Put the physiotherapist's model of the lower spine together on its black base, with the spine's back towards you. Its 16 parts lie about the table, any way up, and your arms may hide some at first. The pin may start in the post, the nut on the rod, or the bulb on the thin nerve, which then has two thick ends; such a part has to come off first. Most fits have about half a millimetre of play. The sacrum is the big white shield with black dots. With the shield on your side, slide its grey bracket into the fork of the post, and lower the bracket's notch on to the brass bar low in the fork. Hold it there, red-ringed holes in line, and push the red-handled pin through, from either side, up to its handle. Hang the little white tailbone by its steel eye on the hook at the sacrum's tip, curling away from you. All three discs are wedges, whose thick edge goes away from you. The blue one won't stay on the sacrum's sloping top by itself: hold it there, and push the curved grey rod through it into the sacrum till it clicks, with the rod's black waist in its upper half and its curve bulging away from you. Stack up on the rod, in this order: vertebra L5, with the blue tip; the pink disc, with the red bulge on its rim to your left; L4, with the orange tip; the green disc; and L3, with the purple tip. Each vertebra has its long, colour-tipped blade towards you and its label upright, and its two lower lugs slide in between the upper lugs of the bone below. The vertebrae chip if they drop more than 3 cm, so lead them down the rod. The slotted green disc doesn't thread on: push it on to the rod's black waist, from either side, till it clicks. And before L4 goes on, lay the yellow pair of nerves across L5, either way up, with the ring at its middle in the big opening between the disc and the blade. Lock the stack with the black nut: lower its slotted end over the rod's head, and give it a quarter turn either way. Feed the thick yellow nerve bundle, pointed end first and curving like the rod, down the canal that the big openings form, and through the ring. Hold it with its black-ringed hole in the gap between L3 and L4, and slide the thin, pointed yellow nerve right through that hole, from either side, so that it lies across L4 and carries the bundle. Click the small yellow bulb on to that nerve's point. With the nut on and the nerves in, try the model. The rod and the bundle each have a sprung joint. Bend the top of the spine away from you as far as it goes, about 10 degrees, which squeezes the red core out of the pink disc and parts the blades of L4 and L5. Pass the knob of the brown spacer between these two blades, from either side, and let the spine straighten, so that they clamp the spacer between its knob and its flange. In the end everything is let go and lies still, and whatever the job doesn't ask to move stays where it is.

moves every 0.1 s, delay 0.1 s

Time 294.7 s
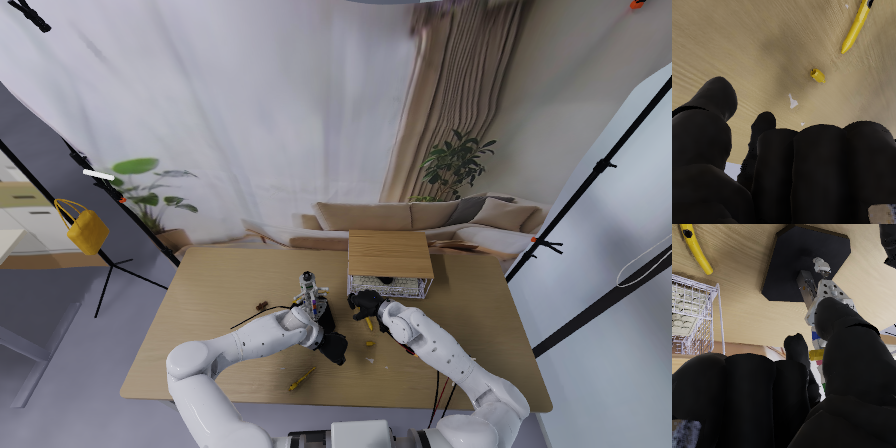C548 R519753374432571484516492402022e616737298 L507787352492599515599510486029e413708310

R489477506501499503500 L516501513502493498500
R489478505500499503500 L516503514501492498500
R485473505499499504500 L520505521501489499500
R482465507500499505500 L526505524502489498500
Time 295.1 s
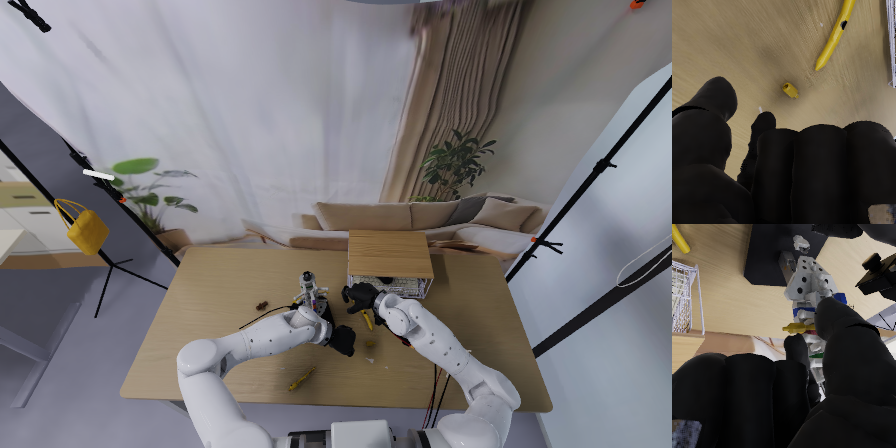C548 R514743376429568482518492402022e612736303 L514788359492598517600508500029e417712313

R489477506 L516503515501493499500
R489478506500499503500 L515506516501492499500
R486474505499498504500 L519508523502489498500
R483467506499498504500 L524510525502489498500
